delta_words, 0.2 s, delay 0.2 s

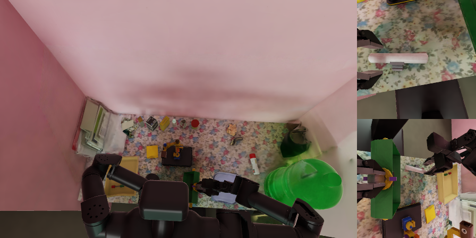R 122 1231 120, -67 74 8, 12 0 99, 16. L -135 1355 95, 7 97 25, -24 25 -94, 44. Camera 1399, 0 92 40, 100 -1 0

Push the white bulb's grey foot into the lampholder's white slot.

R right 0 tipaway 0 close 16 L down 16 away 6 tipaway 0 close 1
